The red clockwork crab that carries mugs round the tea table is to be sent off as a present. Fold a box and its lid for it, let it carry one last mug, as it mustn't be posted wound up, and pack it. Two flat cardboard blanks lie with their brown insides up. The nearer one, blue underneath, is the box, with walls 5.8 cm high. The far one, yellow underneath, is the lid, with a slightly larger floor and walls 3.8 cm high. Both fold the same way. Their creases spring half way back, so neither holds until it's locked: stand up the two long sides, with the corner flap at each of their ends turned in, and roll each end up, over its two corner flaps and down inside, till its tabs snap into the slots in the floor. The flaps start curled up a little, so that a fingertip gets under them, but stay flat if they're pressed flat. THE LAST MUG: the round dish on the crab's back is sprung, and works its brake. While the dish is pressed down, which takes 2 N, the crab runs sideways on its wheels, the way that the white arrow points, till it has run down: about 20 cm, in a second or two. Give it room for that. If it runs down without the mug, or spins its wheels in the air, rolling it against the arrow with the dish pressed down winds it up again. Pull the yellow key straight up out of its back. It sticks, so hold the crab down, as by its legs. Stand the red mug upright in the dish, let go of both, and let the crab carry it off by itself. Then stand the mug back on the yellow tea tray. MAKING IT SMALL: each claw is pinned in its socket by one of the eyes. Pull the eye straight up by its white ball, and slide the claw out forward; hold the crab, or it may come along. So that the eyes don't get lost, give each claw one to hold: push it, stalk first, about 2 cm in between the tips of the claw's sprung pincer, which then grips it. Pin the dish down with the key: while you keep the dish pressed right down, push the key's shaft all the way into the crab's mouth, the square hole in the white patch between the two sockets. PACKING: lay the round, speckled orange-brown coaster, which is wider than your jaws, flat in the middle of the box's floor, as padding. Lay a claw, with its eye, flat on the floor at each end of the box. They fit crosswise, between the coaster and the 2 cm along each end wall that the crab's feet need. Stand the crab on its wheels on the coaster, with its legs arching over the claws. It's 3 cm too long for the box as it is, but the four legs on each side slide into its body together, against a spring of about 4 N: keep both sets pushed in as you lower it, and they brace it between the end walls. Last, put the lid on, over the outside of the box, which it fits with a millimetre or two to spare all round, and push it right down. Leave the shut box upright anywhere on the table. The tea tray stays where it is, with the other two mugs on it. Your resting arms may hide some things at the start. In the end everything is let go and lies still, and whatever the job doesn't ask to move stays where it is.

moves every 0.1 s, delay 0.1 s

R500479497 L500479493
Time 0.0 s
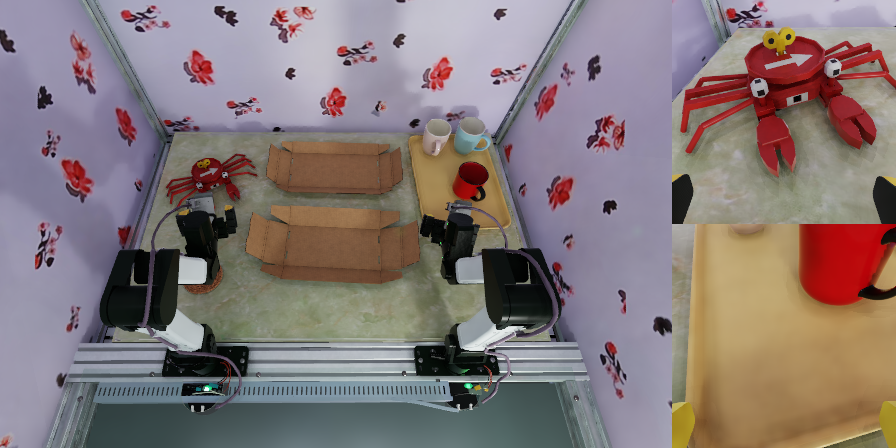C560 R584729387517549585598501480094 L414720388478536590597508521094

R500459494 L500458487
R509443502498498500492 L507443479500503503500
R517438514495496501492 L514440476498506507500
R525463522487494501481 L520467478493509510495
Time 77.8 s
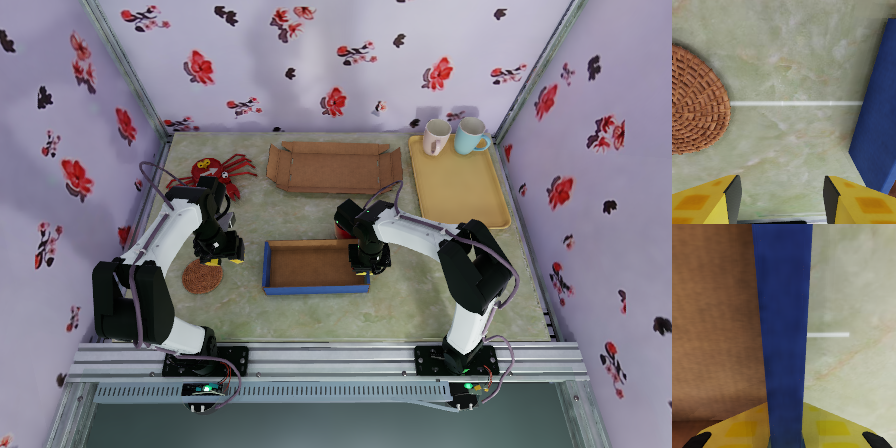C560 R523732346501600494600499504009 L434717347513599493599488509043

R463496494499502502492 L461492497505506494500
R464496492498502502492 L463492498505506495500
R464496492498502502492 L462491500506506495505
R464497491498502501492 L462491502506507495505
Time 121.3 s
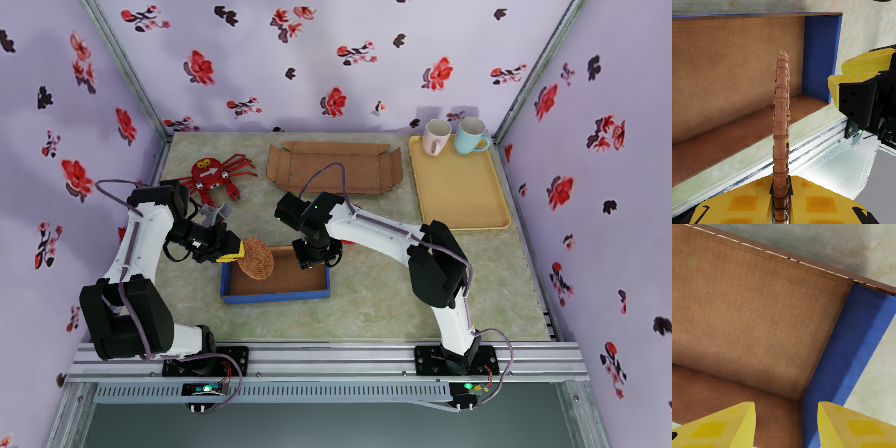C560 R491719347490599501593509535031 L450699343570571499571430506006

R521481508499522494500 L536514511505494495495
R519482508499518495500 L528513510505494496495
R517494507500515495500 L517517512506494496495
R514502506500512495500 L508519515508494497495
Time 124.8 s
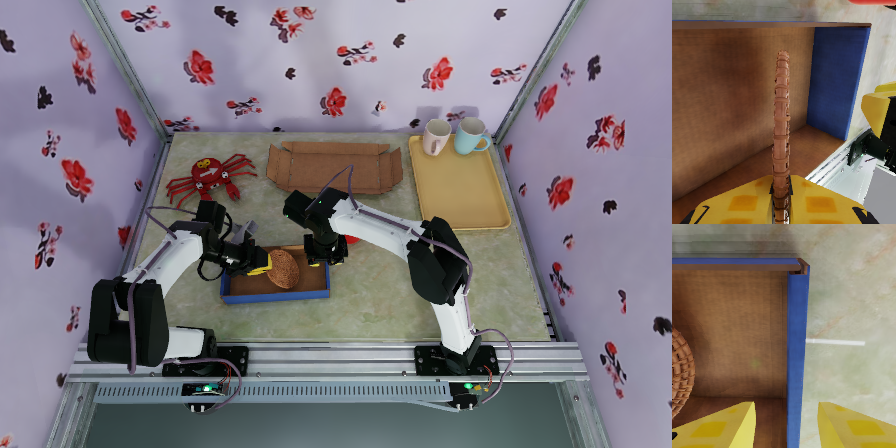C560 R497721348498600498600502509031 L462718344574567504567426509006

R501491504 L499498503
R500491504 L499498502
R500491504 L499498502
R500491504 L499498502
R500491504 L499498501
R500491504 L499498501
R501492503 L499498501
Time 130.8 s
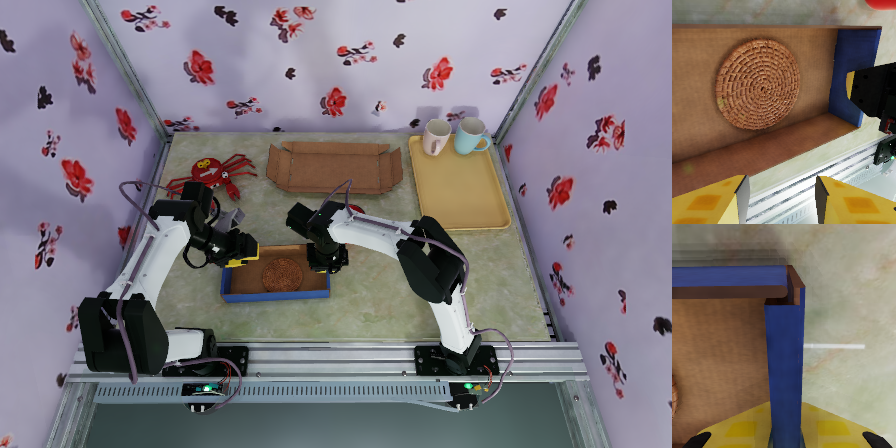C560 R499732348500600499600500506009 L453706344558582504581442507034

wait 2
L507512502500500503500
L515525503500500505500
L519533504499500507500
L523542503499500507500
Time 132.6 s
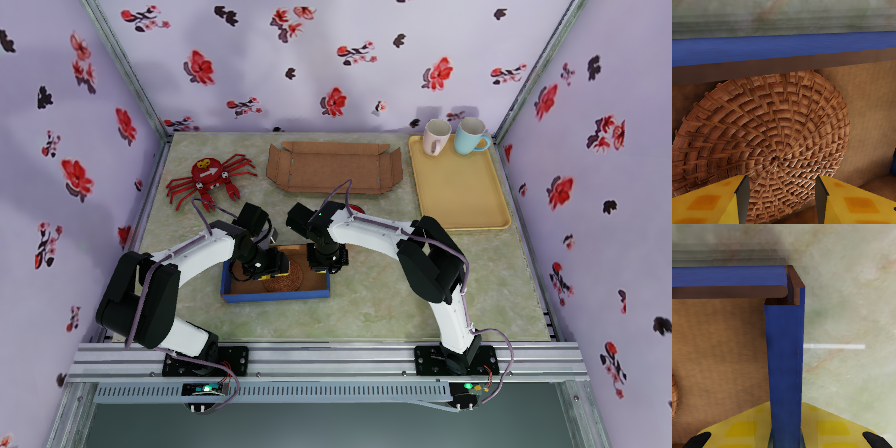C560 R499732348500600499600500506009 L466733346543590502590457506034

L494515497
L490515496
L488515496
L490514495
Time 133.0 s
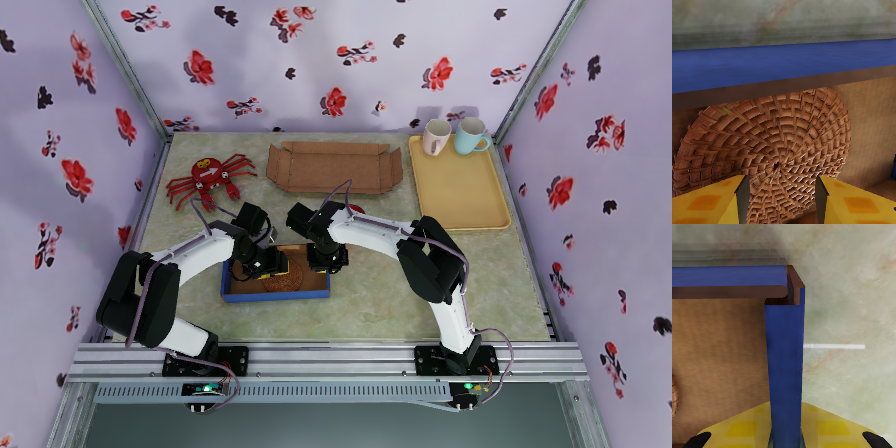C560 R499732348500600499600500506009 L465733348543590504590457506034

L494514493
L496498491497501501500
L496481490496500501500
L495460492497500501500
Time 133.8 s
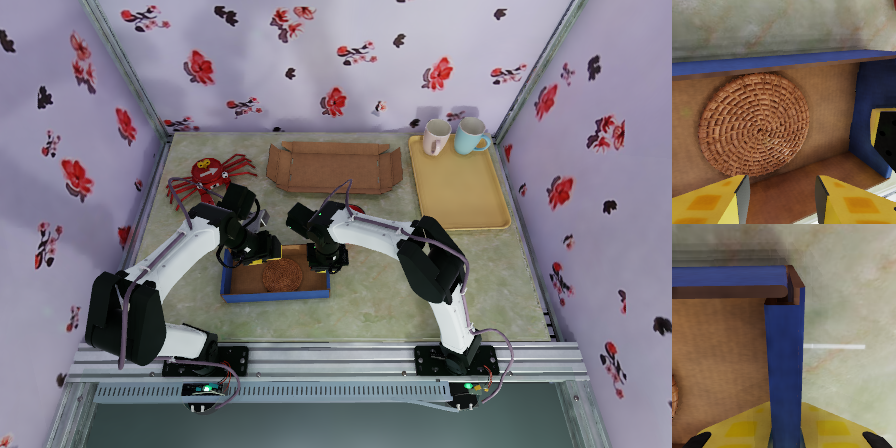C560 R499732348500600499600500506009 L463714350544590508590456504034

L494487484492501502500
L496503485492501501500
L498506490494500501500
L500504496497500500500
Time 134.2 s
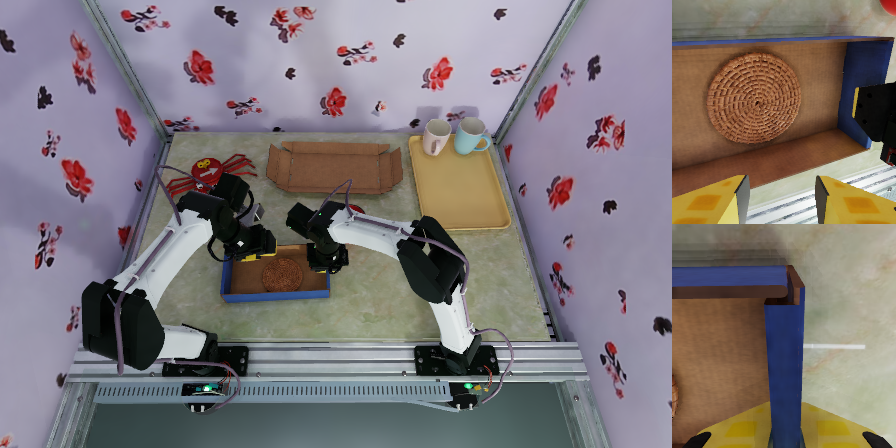C560 R499732348500600499600500506009 L461707347542591504590458506034

L501504498
L502504498
L502504499
L502504499
L502504499
L502504499
L502504499
L502504499
L502504499
L501504499
R512492497 L501504499
R524484496 L501503499
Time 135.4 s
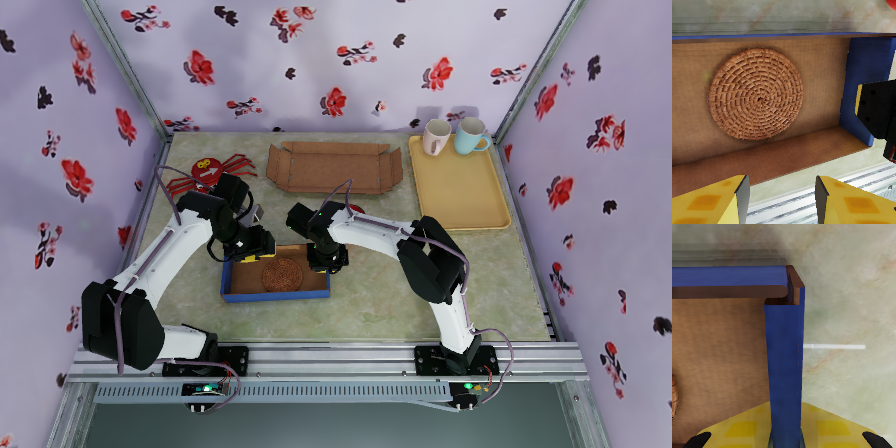C560 R499732348499600500600501506009 L461707347542591504591458506034

R538484493 L501503499
R545485493 L501504499
R545485496501500501500 L501503499
R542486498502499502500 L501503499
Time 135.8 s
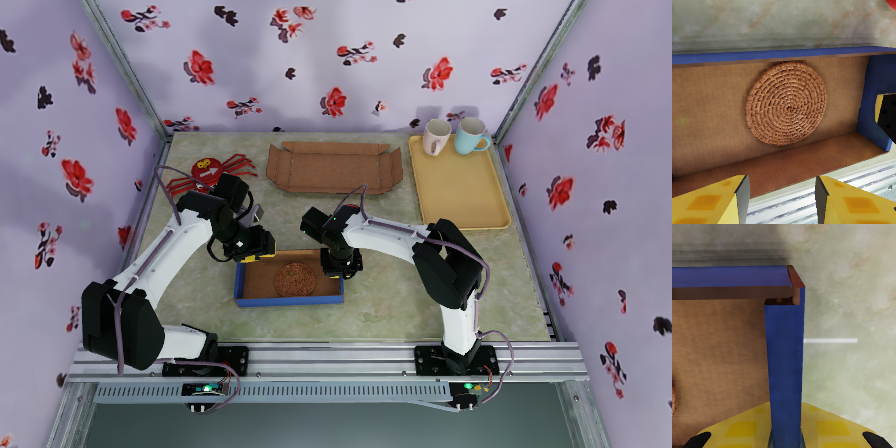C560 R512732344502600498600498504009 L461707347542591504591458506034

R541487498502499503500 L501503499
R539487498502498503500 L502503499
R539487498502498503500 L502503499
R539487498503497503500 L501503499
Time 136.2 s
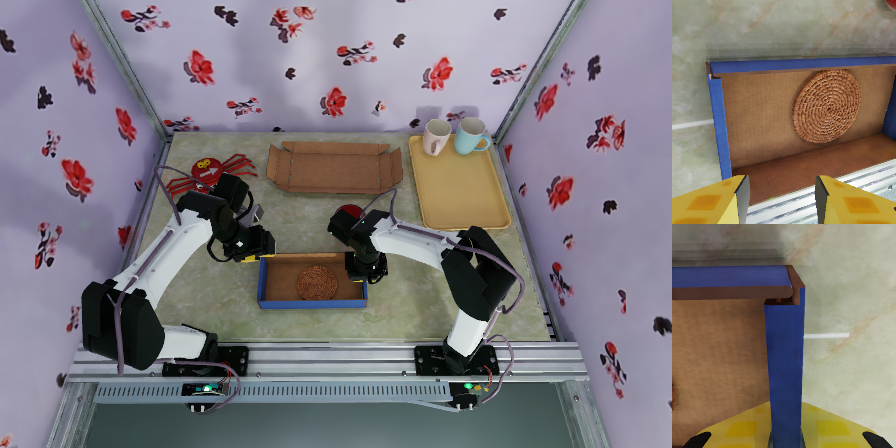C560 R526732341503600497600497501009 L461707347542591504591458506034

R538488499503497504500 L501503499
R538488499503497504500 L501503499
R538489499503496503500 L501503499
R537490498503496503500 L501503499
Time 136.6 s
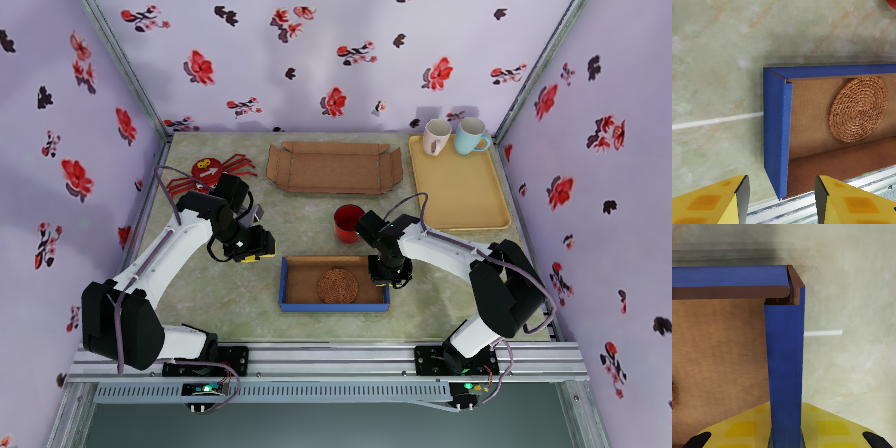C560 R538731338502600497600498500009 L461707347542591504591458506034

R538490497503496503500 L502503499
R540490497503496503500 L501503499
R539490497502495502500 L501504498
R539490495502494502500 L501503498
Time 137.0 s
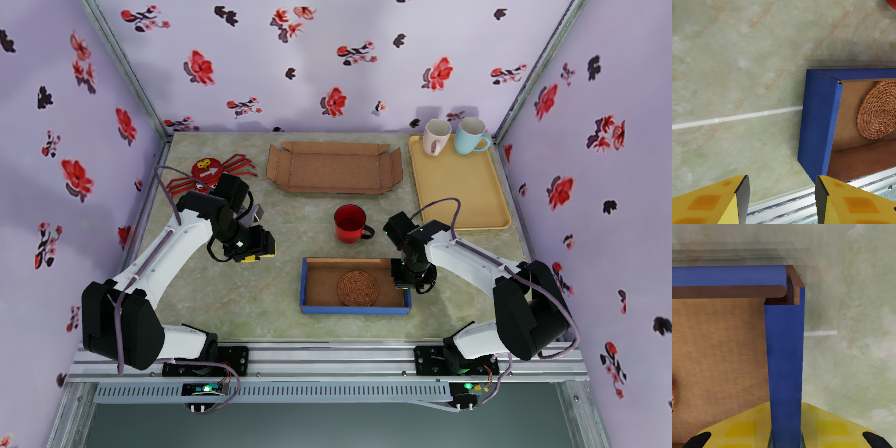C560 R554731336501600499600499498009 L461707347542591503591458506034

R540490493501494502500 L501503498
R537491491500494502500 L501503498
R538491489500493501500 L501503499
R538492487500492501500 L501503498
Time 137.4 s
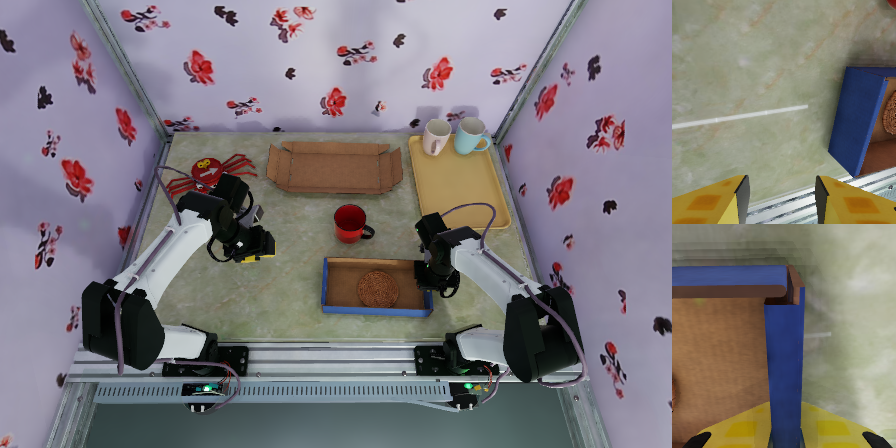C560 R566731335500600500600500496009 L461707346542591503591458506034

R532492488500492501500 L501503498
R533491487500492501500 L501503498
R534492487499492502500 L501503498
R530492488499493502500 L501503498
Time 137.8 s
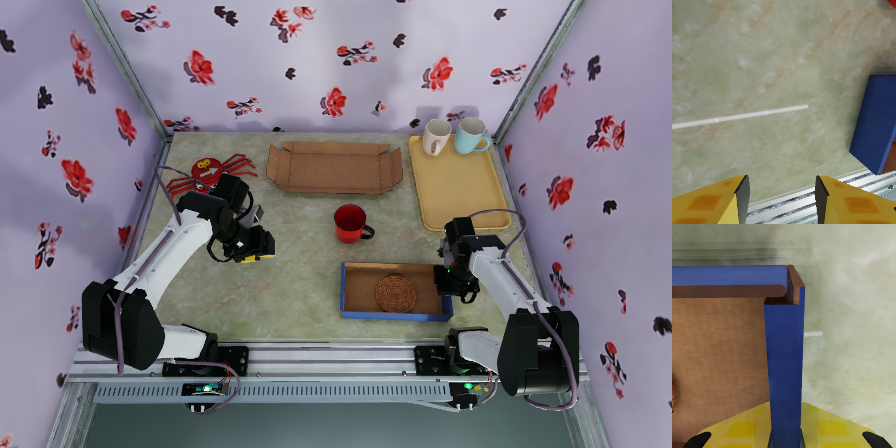C560 R579731331501600500600499495009 L461707346542591503591458507034

R530492487500491502500 L501502499
R532493487500490502500
R528493488500492502500
R520498491501491503500
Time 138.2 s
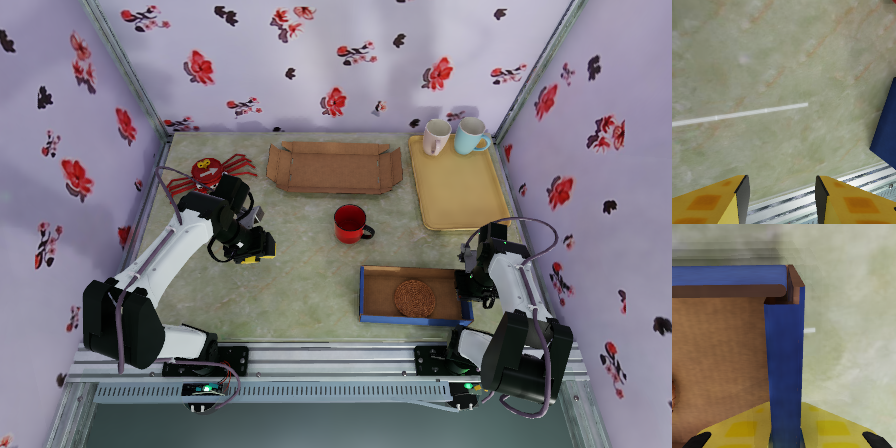C560 R589731328501600499600499494009 L461707346542591502591458507034

R514503493501490503500
R508502496501491502500
R505499502502493502500
R501498503502494501526
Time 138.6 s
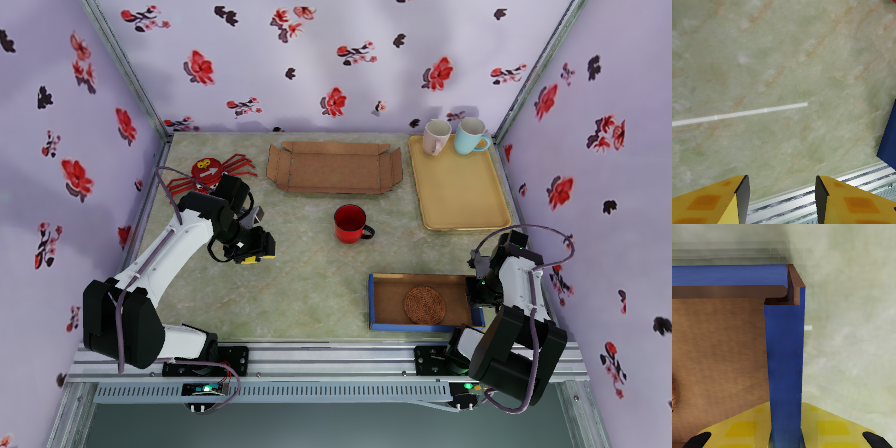C560 R594732325499600499600501498009 L461707346542591502590458507034

R501498503502496501526
R501497503502497501516
R502496505502497501500
R502495506503497501500
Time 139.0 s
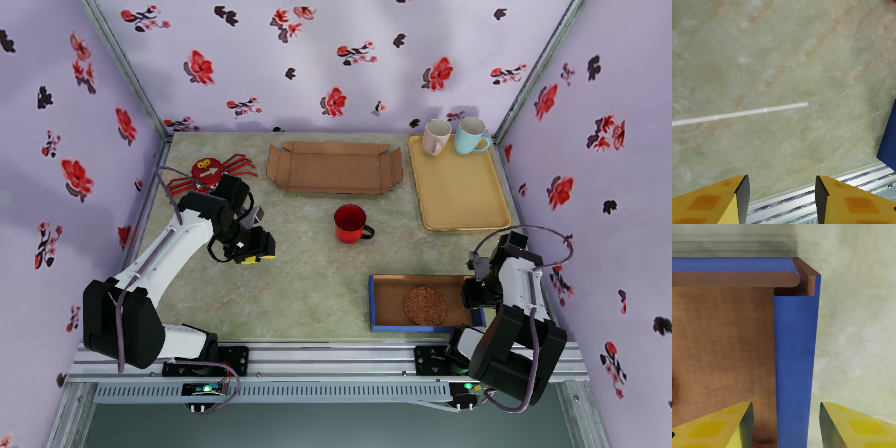C560 R594733325499600498600501501033 L461708346542591502590458507034

R502495506503498501500
R502476506503498501500
R502458506503498500500
R502440506503498500500
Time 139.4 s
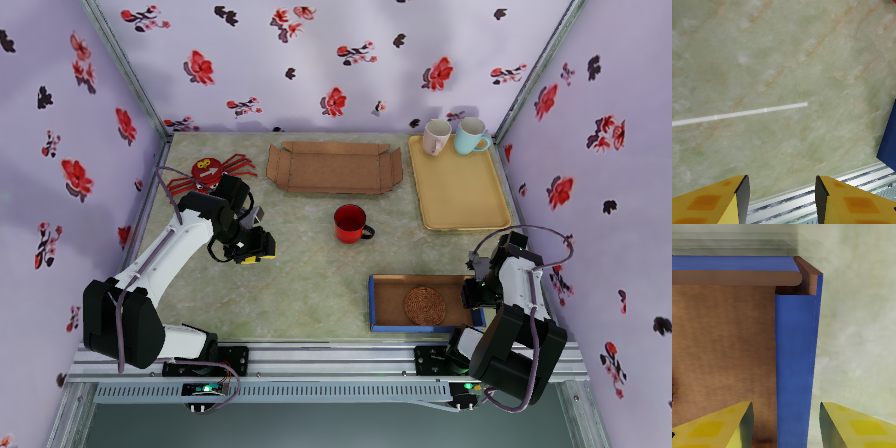C560 R594732325499600497600501501033 L461708346542591502590458507034

R500432503503498501500
R486443504503496503500
R473456507503494504500
R470470506503494505500
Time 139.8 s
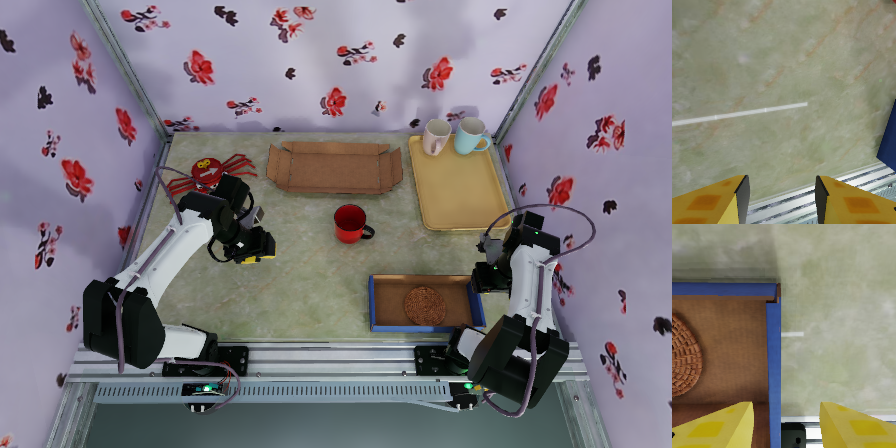C560 R594715330501600503600499505033 L461708346542591502590458507034

R467477513506495505500
R465481520509496506500
R461482525511495506500
R461481531513496507500
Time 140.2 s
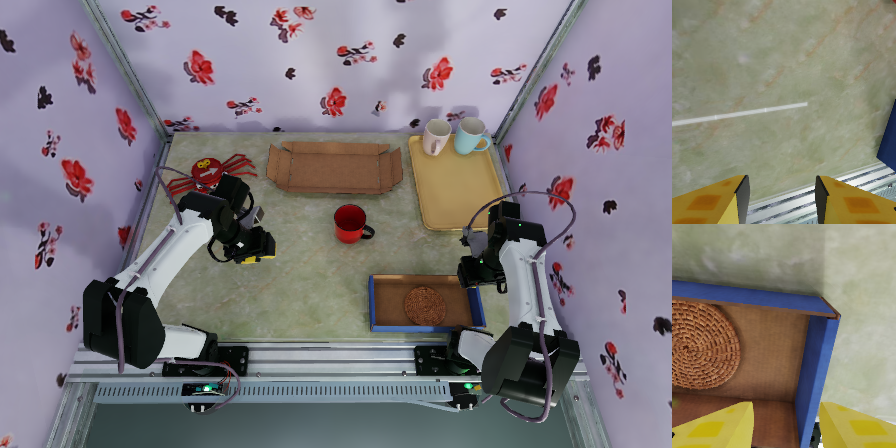C560 R586713333500600503599500514033 L461708346542591502590458507034

R461481537515497508500
R462481541516497508500
R460483543516496508500
R459482544517496509500
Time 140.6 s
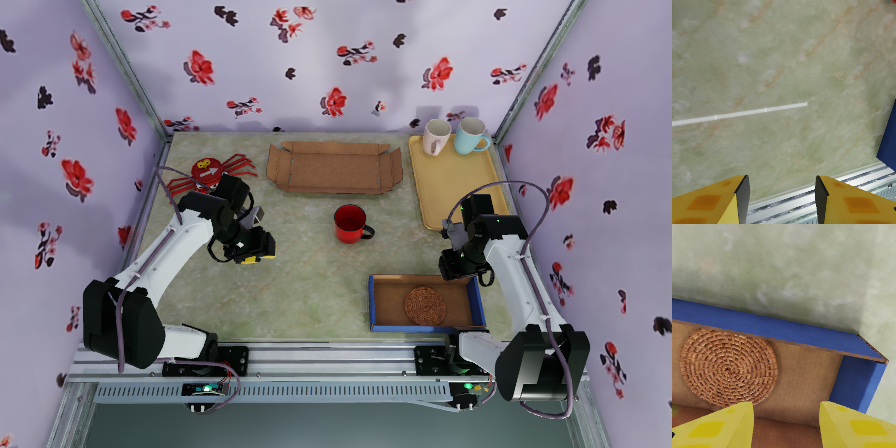C560 R575712339497600509598501521033 L461708346542591502590458507034

R459481544517496509500
R458480545517496509500
R457479546517495509500
R457479545517494509500
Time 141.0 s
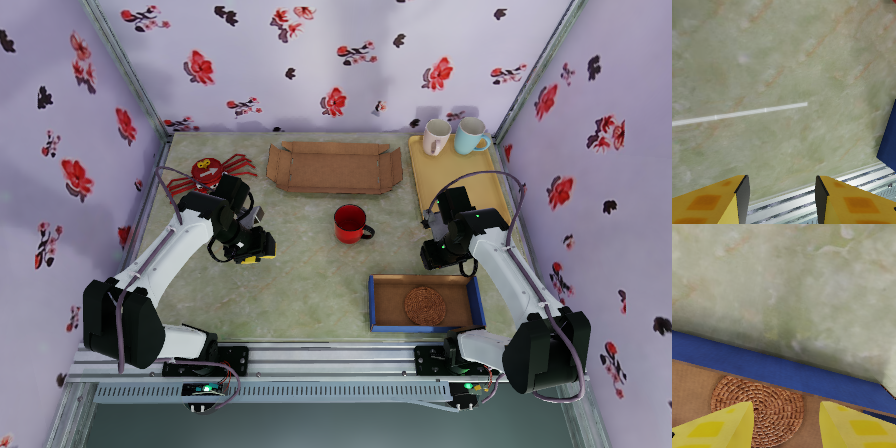C560 R563712349493598519596501529033 L461708346542591502590458507034

R458478546517494509500
R457477547517494509500
R457476546517494509500
R456476546518493509500
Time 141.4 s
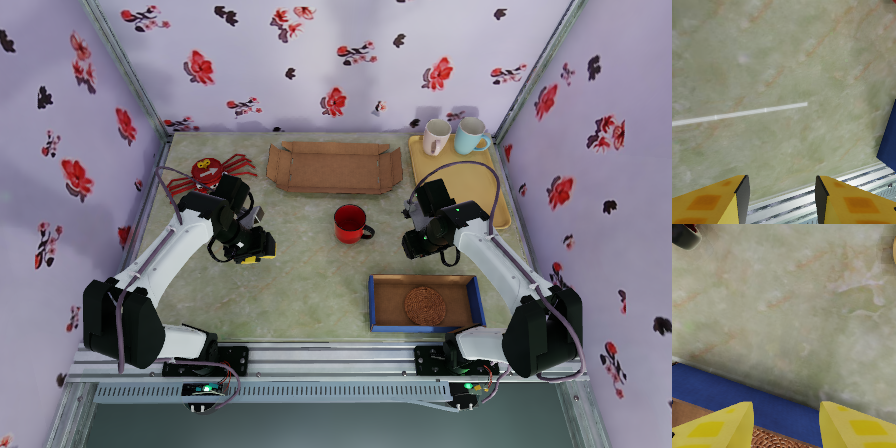C560 R554712356488596525594502535033 L461708346542591502590458507034

R456475547518493509500
R456475546518493509500
R455474548518493509500
R455473548518492508500
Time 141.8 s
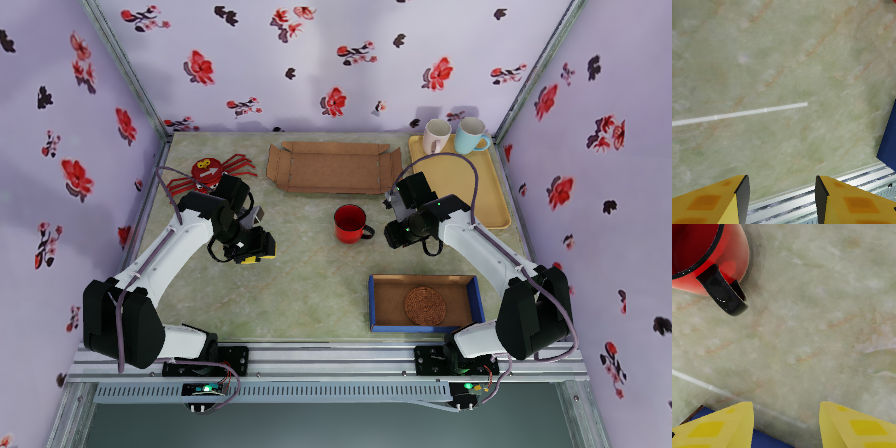C560 R541712366481593533590503543033 L461708346542591502590458507034

R456473548518493508500
R460479545517493508500
R465485540516494507500
R470489536515495507500
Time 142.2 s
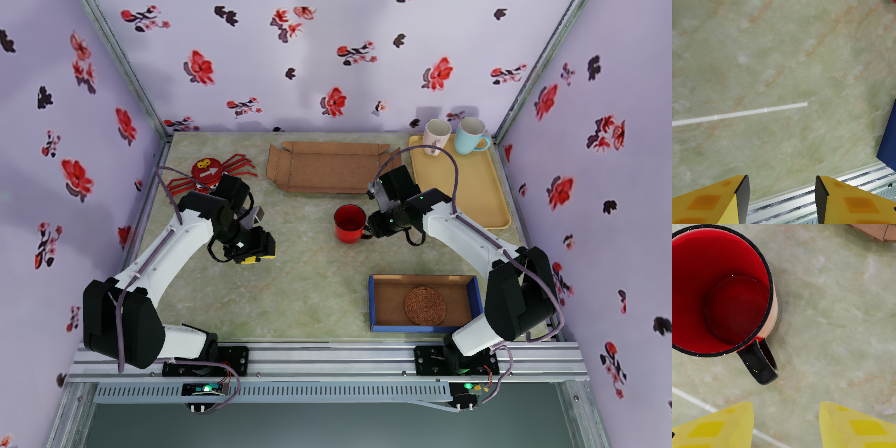C560 R533713373477590538588502548033 L461708346542591502590458507034

R475485531513495506500
R481487526512496505500
R485490522510497504500
R486492520509497504500
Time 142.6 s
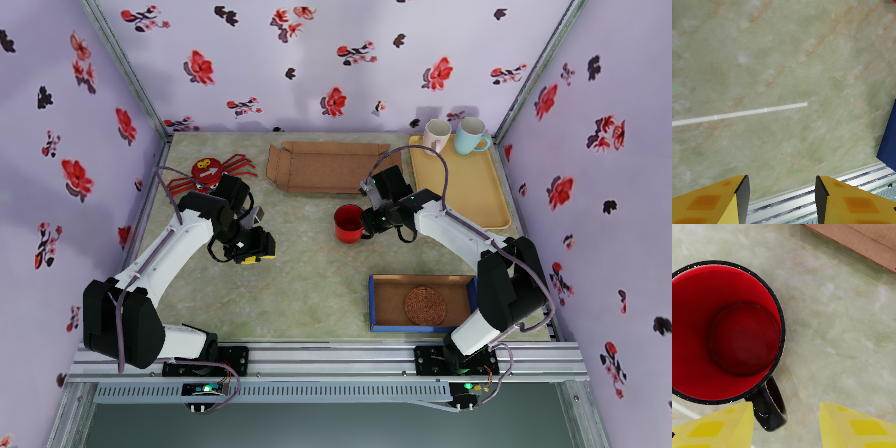C560 R528715378475587542587502549033 L461708346542591502590458507034

R488495517508497503500
R490497515507497503500
R490497514507497503500
R490497514506497503500
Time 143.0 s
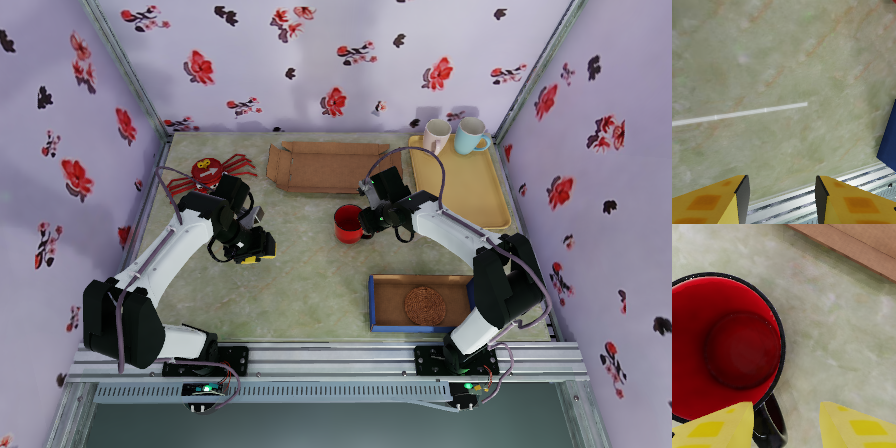C560 R527717380474586543587501549033 L461708346542591502590458507034

R490496514506497503500
R490493514506497503500
R491494512506497502500
R492494511505497502500
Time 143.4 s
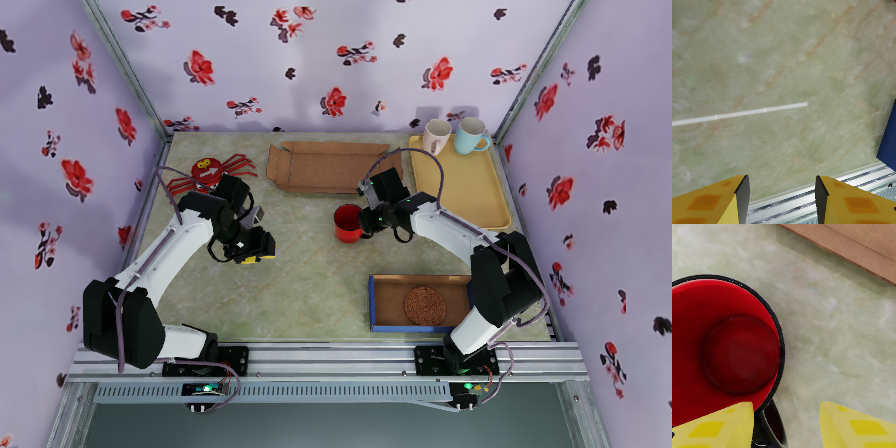C560 R527718381473585545587501549033 L461708346542591502590458507034

R492494509505497502500
R493494509504497502500
R493494509504497501500
R493494508504497501500
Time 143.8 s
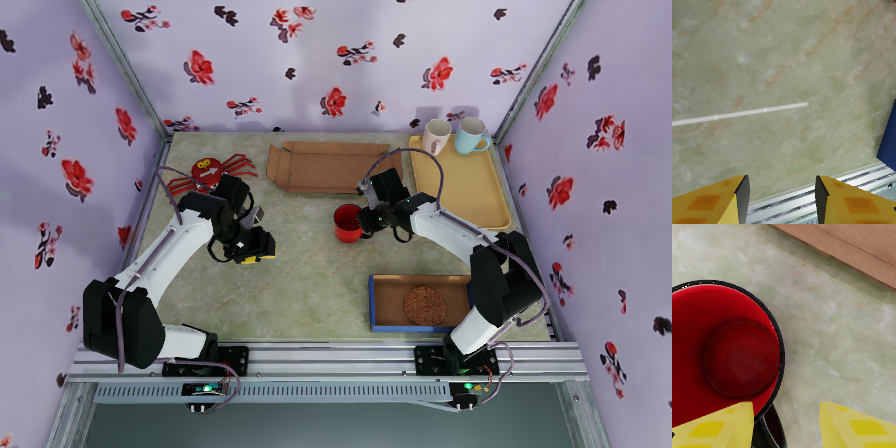C560 R527718382473585546587501549033 L461708346542591502590458507034

R493494508504497501500
R493494508504497501500
R493494508504497501500
R493494508504497501500
R494494508503497501500
R495494507503498501500
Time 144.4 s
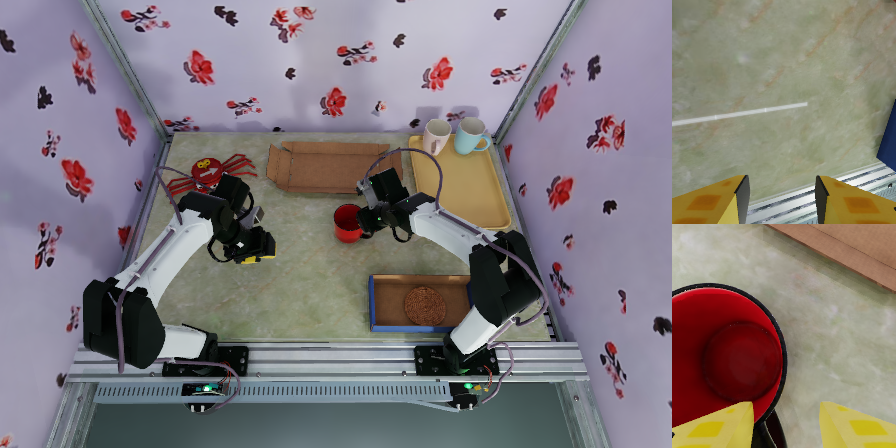C560 R526718382472584546586501550033 L461708346542591502590458507034

R497493505502498501500
R497492505
R497492504
R497492504
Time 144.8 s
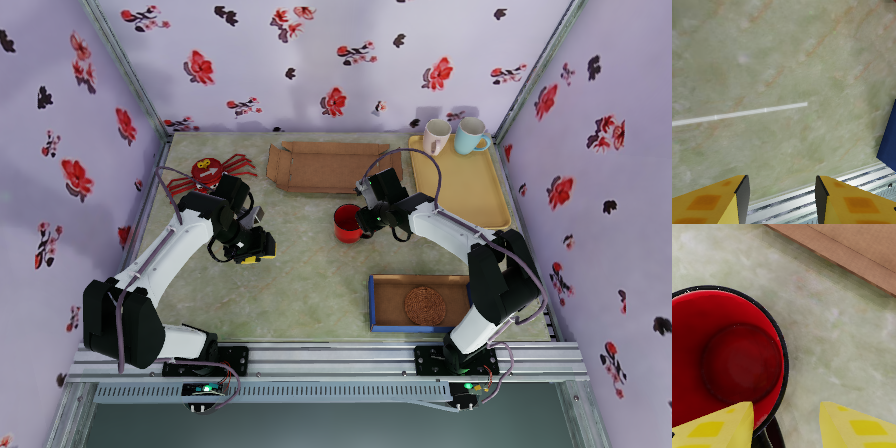C560 R526719382472584546586500551033 L461708346542591502590458507034

R497492504
R497492504
R497492504
R497492504
R498493504
R499495502
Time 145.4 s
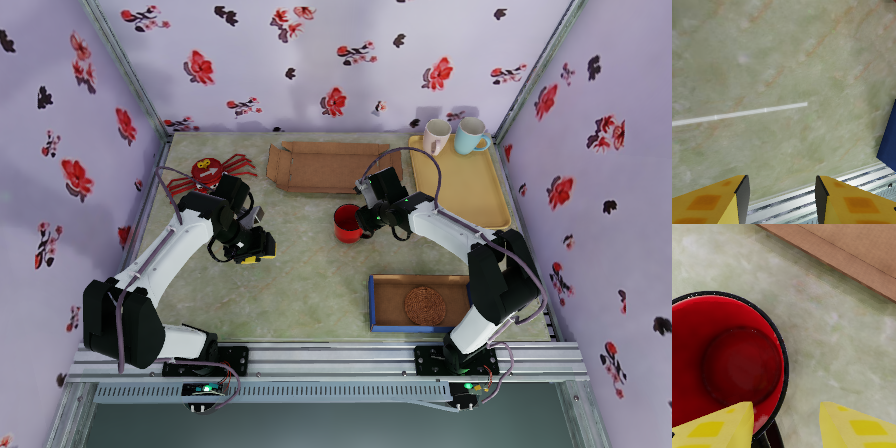C560 R525718383472584547586500552033 L461708346542591502590458507034

R500498501
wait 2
R499504503
R497509507
R495511510
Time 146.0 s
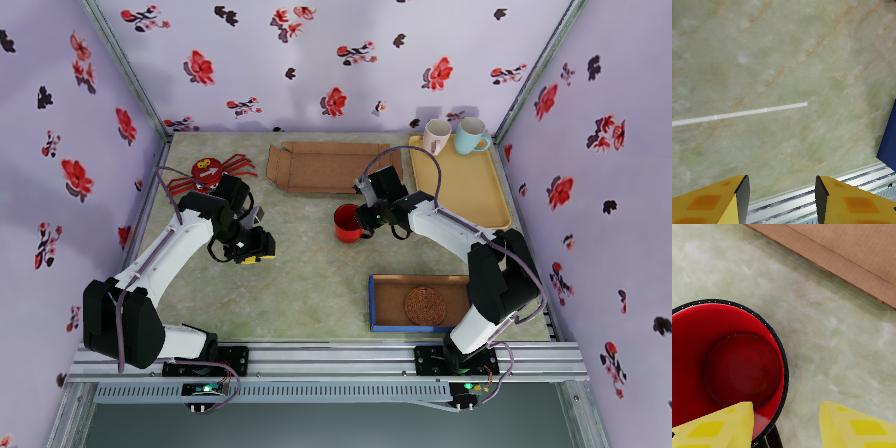C560 R525718384472584547585500552033 L461708346542591502590458507034

R494509512
R494505512503500502500
R496502508503500502500
R496502507502500502500
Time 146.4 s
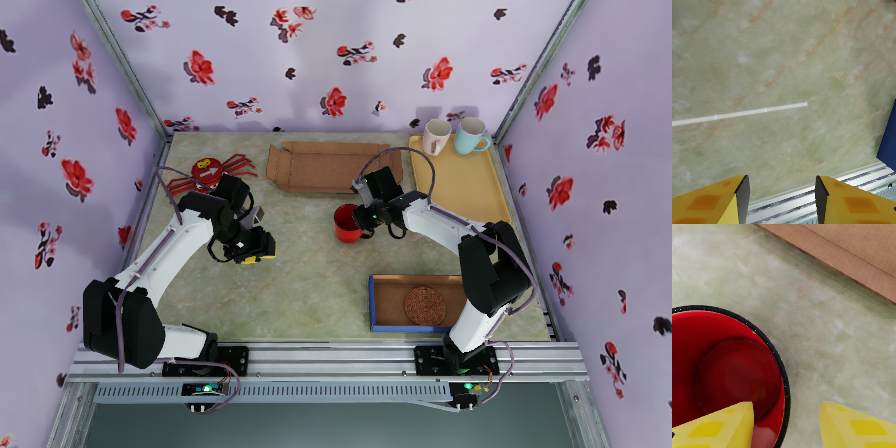C560 R524722386472584546585500552033 L461708346542591502590458507034

R496503508
R496505508
R496506509
R497504507
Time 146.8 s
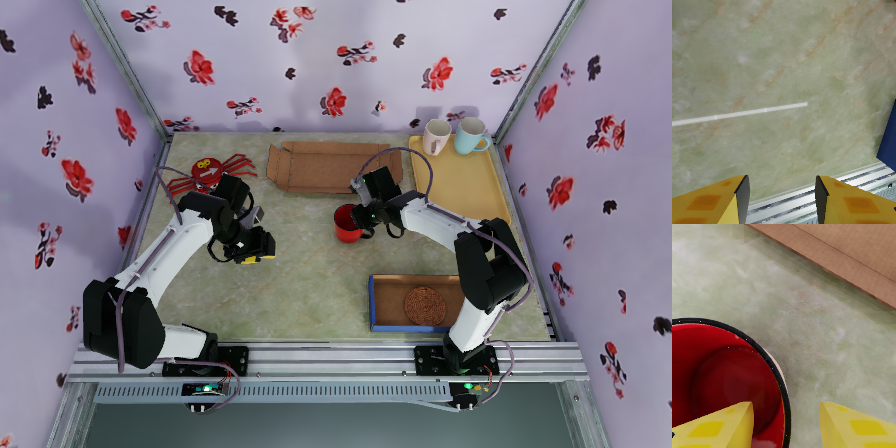C560 R523723388472584547585500552033 L461708346542591502590458507034

R498502505501500502491
R498501502501500501491
R499501501501500501482
R500501501500500501483
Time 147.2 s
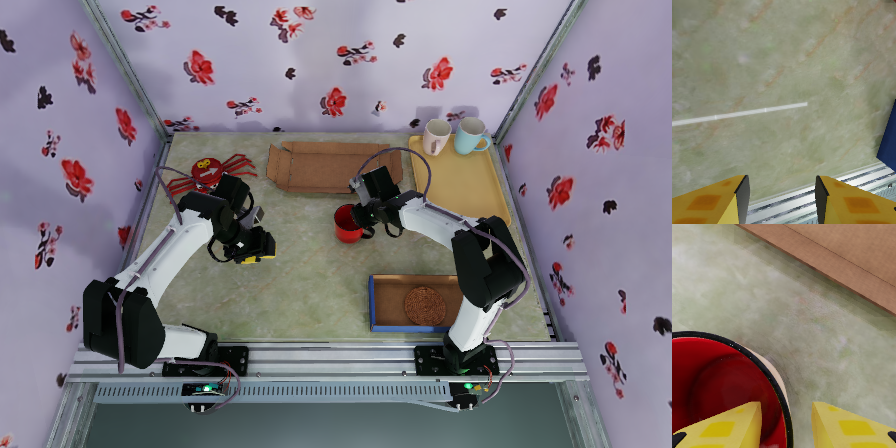C560 R522724389471583547585500552022 L461708346542591502590458507034

R501502501500501501486
R501503500500501500491
R501503500499501500493
R501503500499501500495
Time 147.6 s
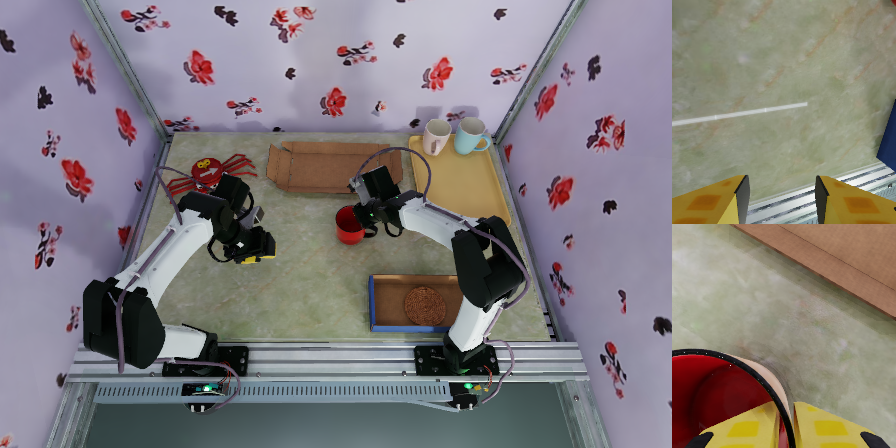C560 R522723389471583548585500553007 L461708346542591502590458507034

R502503500499501500495
R501503500
R502503500
R502503500
R502503500
R501503500
R501503500
R501503500
R502503500
R502503500
R501503500
R501503500
R501503499
R501503499
R501488499
R501473499
R502463500
R513459506502502502494
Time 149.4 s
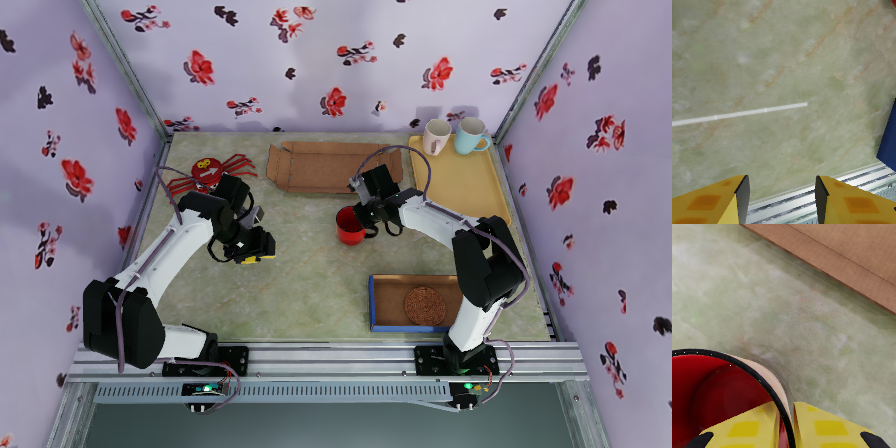C560 R522722388472585545585500553007 L461707346542591502590458507034

R525458511503504503494
R533462511503505503494
R538463512504505503494
R535462513506503505494
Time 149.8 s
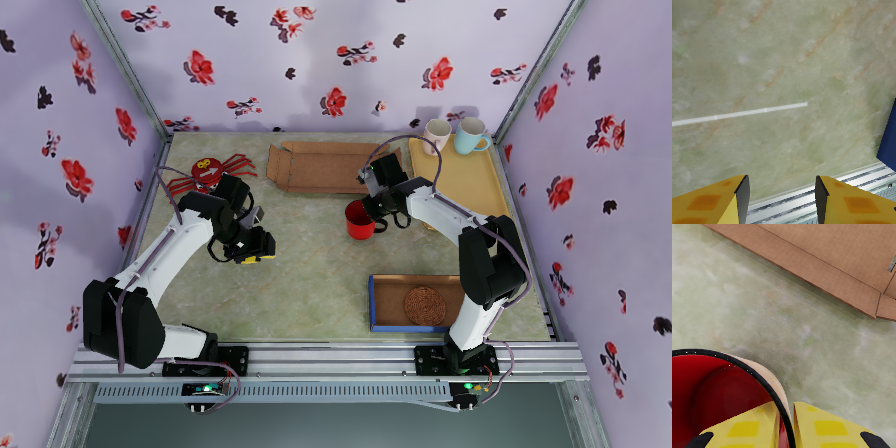C560 R530719391477587544588499548007 L461707346542591502590458507034

R535464513507502506494
R523466510507500506494
R524467510508500506494 L502501505502504502500
R525467511508500506494 L503502510505507505500
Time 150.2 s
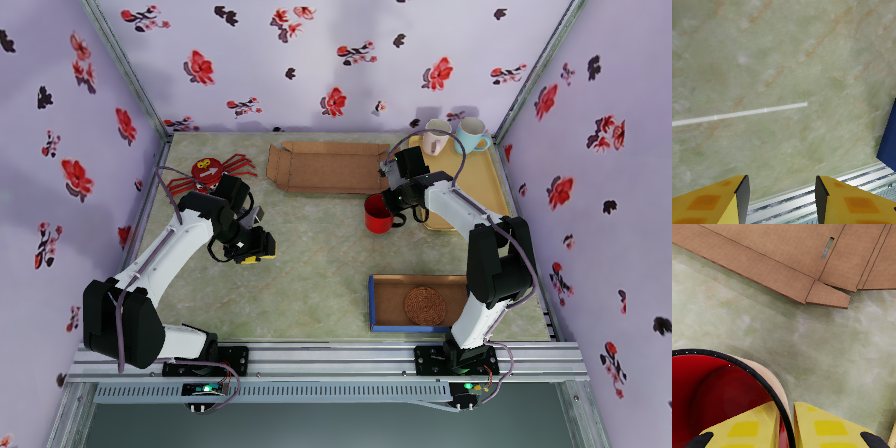C560 R543718395481587545591499542007 L461707346542591502590458507034

R531467513508501506494 L503503515507510507500
R525467511508501505494 L502504511506509507500
R525467512508501505494 L500504514508510508500
R524467513508500505494 L500504516509511509500
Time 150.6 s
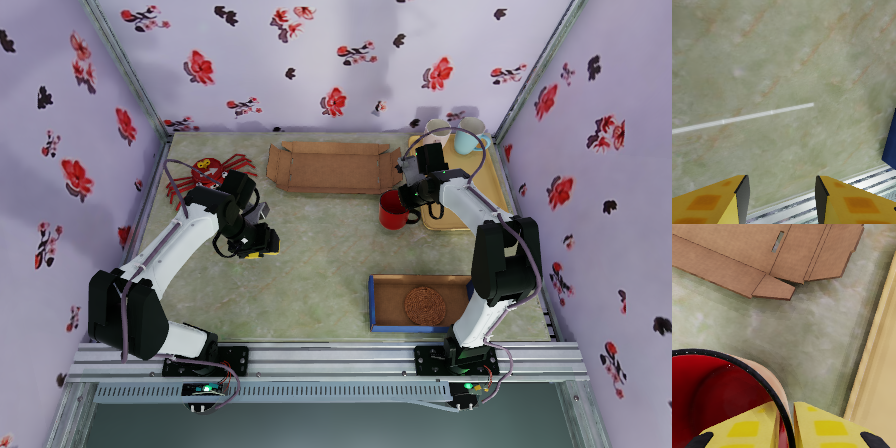C560 R554718398482587545593499538007 L463707349540592502592460501034

R530468516508501505494 L501504519510513510500
R524471513507501505494 L500504515509511509500
R525476513506501504494 L499504516509511509500
R525480512505500504494 L499505517510511510500
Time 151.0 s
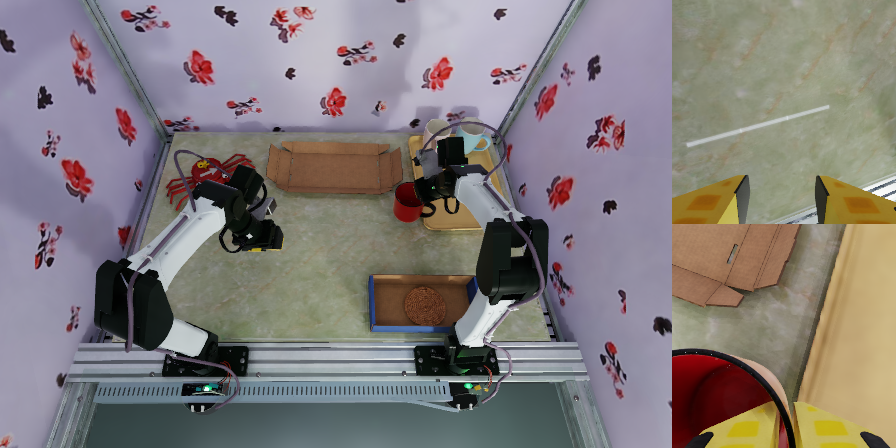C560 R565714402484586549594499534007 L464708353535594504593466490034

R530483515504501504494 L501505520510513511500
R524485512504501504494 L500504516509510509500
R525487513503501504494 L500504516509511509500
R525487513503500504494 L499504517510511510500
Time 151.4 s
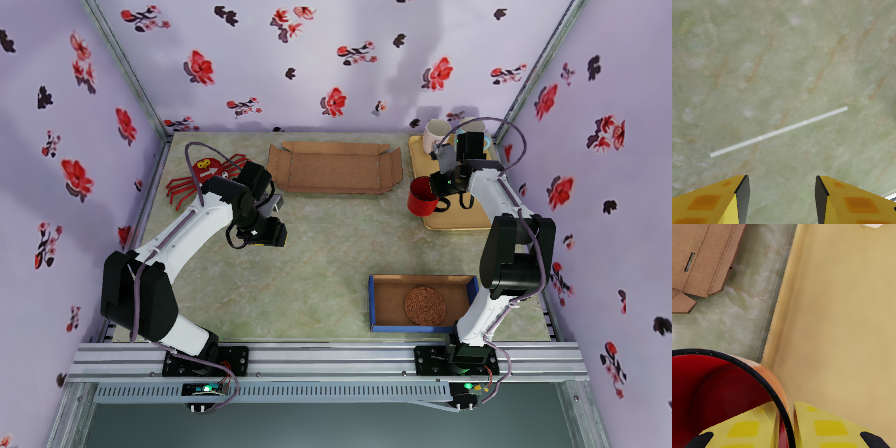C560 R576713405486585550596498529007 L465709357529595506594472479034

R531485517504501504494 L501504521511513511500
R524485513504501504494 L500504517509511509500
R526485511504501503494 L500503518509511510500
R525486512504500504494 L500503519510511510500
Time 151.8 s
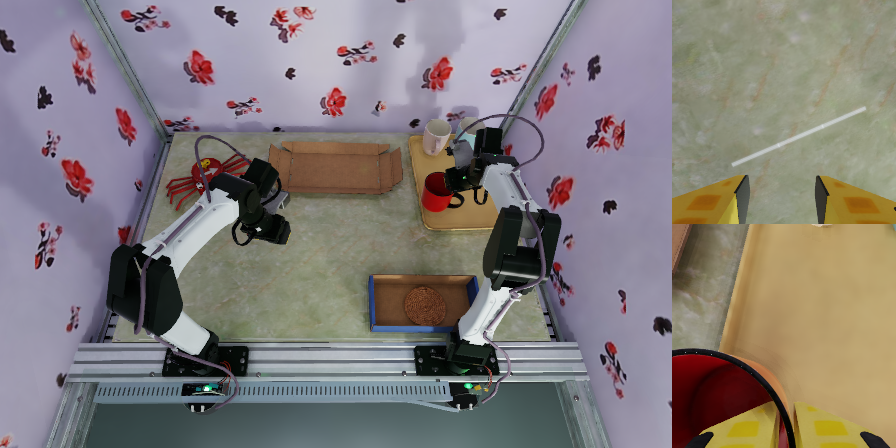C560 R587713409488585551597499525007 L466709360525596510593479469034

R531486515504501504494 L501503521511513511500
R524487512504501504494 L500504517509510509500
R526489511504501503494 L500504518509511510500
R525492512503500504494 L501503521510512511500
